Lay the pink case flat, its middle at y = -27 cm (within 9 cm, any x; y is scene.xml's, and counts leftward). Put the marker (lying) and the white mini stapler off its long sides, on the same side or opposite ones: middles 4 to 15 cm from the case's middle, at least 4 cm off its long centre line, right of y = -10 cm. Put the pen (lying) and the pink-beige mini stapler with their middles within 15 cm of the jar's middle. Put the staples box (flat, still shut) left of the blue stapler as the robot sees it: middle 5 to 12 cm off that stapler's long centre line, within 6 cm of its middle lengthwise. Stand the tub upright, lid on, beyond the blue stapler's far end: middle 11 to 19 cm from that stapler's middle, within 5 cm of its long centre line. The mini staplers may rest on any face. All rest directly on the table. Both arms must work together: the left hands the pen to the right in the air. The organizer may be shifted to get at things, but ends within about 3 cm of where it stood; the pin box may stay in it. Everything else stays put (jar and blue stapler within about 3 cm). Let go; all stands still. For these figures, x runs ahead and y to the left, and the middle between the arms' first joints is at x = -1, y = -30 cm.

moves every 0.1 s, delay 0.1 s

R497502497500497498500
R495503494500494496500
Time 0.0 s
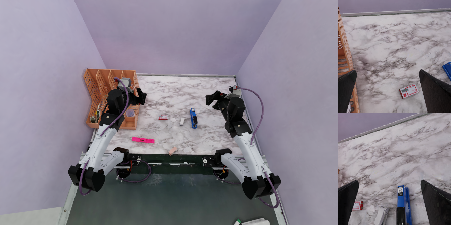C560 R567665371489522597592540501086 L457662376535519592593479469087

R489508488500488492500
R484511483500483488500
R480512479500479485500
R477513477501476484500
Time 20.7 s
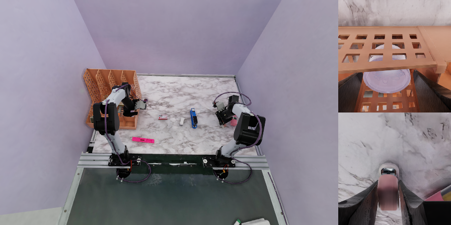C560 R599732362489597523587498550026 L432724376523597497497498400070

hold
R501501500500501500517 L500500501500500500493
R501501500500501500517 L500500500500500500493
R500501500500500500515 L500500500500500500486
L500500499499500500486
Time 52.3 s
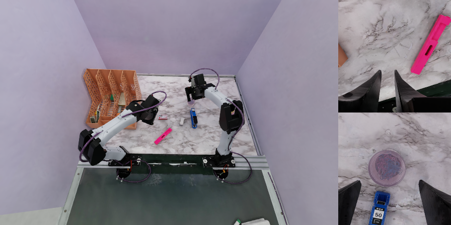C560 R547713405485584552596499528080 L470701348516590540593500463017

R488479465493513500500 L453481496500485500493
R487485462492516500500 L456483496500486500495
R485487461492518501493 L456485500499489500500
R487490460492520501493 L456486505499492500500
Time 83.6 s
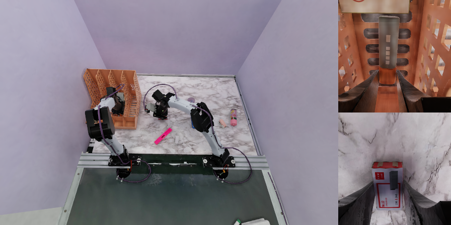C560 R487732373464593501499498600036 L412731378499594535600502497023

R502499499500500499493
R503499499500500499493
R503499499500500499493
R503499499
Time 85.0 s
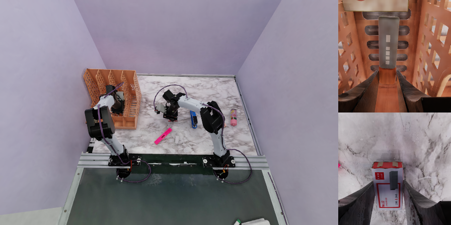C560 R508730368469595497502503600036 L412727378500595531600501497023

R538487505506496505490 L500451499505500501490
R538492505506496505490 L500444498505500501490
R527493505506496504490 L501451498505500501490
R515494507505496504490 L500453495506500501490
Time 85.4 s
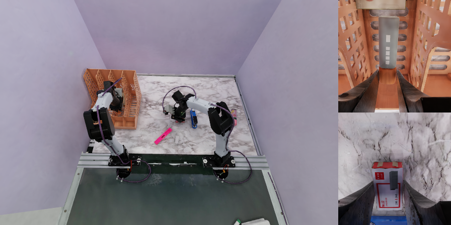C560 R521731366468595497502504600036 L411718379500595532600501497023

R504494509506496504490 L501459491506500501490
R502496506505497504490 L501459490507500501490
R503497505504498503490 L500459493508500501490
R504496505504498503490 L499462495508500501490
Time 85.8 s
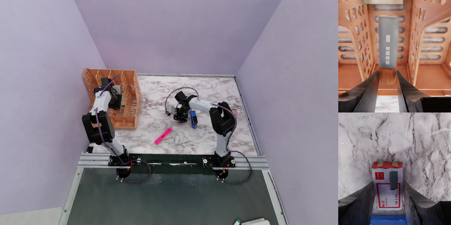C560 R523732367467594498500502600036 L412710377500594534600501497023

R504497505504498502490 L498467496508499500490
R504497505504498502490 L498472496507499500490
R503498505503499501490 L497473496507499500490
R503499505503499501490 L497472497507499501490
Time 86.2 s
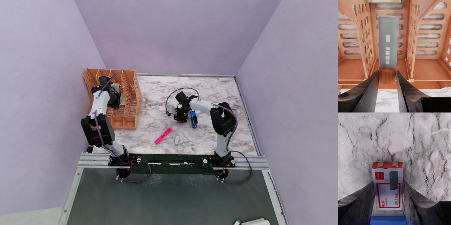C560 R523732367466594499500501600036 L412705377500593537600501497023

R504500505503499501490 L497471498508499501490
R504501505503499501490 L497470497508499501490
R503501505503499501490 L497473497508499501490
R503501505 L497476498507499501490
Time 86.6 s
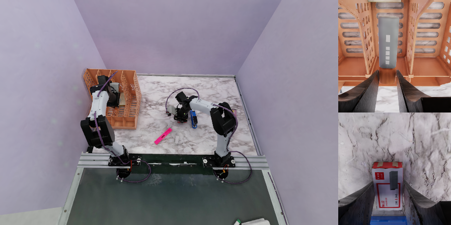C560 R523732367465594499500501600036 L412702376500592538600501497023

R504501505 L498480499506500501490
R504501505 L498481499506500501490
R503501505 L498482499506500501490
R504501505 L498482499506499501490
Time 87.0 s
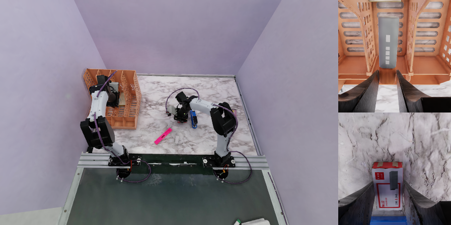C560 R523732367465594499500501600036 L412701376500592539600501497023

R504501505 L498482499506499501490
R504501505 L498482499506499501490
R504501505 L498482499506499501490
R504501505 L498482499506499501490
R503501505 L498483500506499501490
R504501504 L498488500504499501490
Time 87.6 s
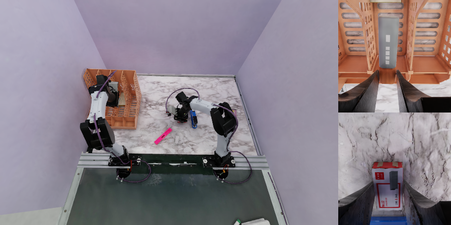C560 R523732367465594500500500600036 L412699376500591542600502497023

R504501504 L499495501
R504501503
R504501503 L499502501
R504501503 L499502501
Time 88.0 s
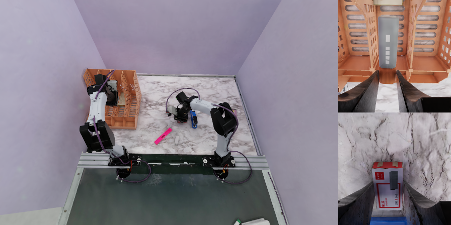C560 R523732367464593500499499600036 L411696376499590544600502498023

R504501503 L499502501
R504501503 L499502501
R504501503 L499502501
R503501503 L500502501
R503501503 L499502501
R503501503 L500502501
R503501503 L500502501
R503501503501500499515 L500502501
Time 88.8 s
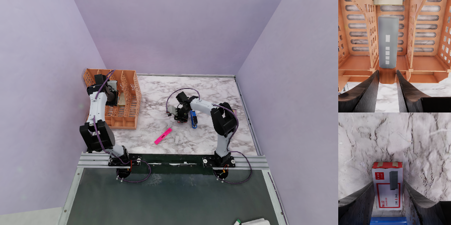C560 R523732367464593500499499600036 L411696376499590544600502498023

R503501503501500499515 L500502501
R503501502500500499514 L500502501
R503501500 L500502501
R502500499 L500502501
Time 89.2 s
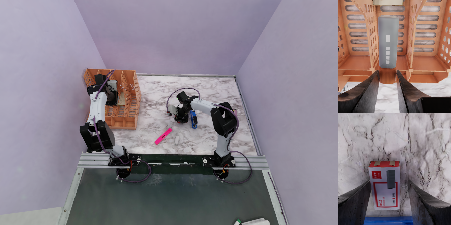C560 R523732368463593501499498600050 L411696376499590544600502498023

R502500499 L500502501
R503501499 L500502501
R502500499
R502500499
R503491499 L506500494
R503482499 L512498487
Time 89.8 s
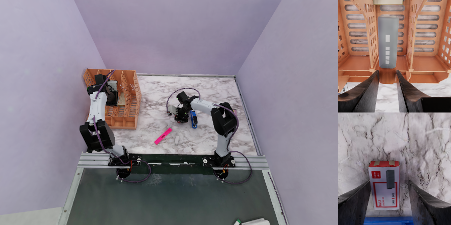C560 R523732368463593501499498600051 L411697376499590544600502498023

R504467498 L523498477500502500490
R504453499 L531498467499502500490
R501443500 L536498464499503500490
R502439499502502500500 L539501466497506500490
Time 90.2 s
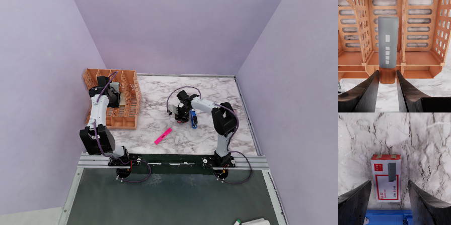C560 R525729368465594499498500600051 L417695371500589545600502495023

R505440497502503501500 L541506470496508499490
R508444495501505500500 L543510472494511499490
R512454495500509501500 L543511473493512500490
R514462495500514501500 L543511473493513500490
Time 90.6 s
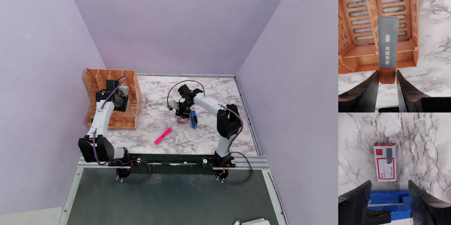C560 R525716369463593502500497600051 L430695365506589544599501484023

R516468494500518502500 L543510473494513501490
R511474494500514502500 L528509478495508501490
R512478493500516502500 L527511478495508501490
R514482493499518502500 L528513479495509501490
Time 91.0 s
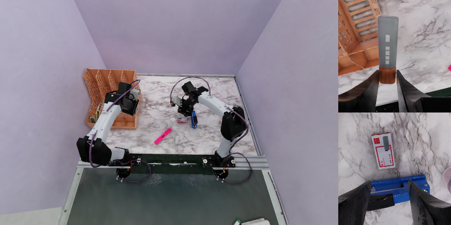C560 R529709370462592508511496599051 L443696360514591540595500468023

R516483494499520503500 L533516477495512502490
R516480497501522504500 L537521477495515502490
R515477499503523505500 L534526480496515502490
R513478499503521504500 L529528484497513502490
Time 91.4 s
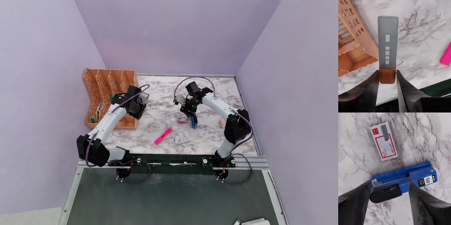C560 R534707368463592513527497596051 L454699354518592534589499454023

R513479500503522505500 L530530488498514501490
R514480501502523505500 L531532490499514501490
R513482500502522505500 L529531492500514501490
R514480500502523505500 L528535492500512501490
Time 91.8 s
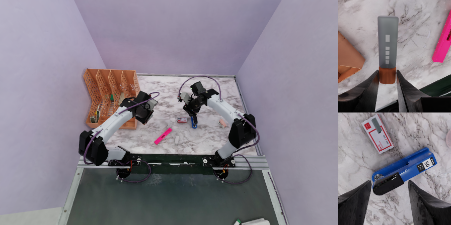C560 R539704368463590522544496589051 L463707350522594528581499441023

R514479500503524505500 L526538494501511501490
R513480500503522505500 L522536495501508501490
R513480501503522505500 L518536496501506501490
R512482501503521504500 L514532499502503500490
